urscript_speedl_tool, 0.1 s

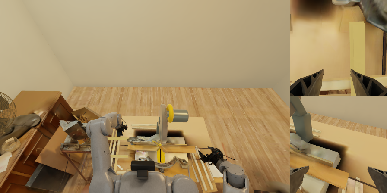R 403 940 316, -23 60 77, 95 -2 30, 78. L -239 1129 531, 11 99 -1, -6 -1 -100, 36. Camera 1239, -1 75 66, 100 2 0

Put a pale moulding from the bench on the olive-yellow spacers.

speedl(in_tool([0.000, 0.000, 0.000, 0.00, 0.00, 0.00]), a=5) # right
rq_move(0) # right
speedl(in_tool([0.153, -0.159, 0.077, 0.06, -0.10, 0.37]), a=5) # left
rq_move(136) # left
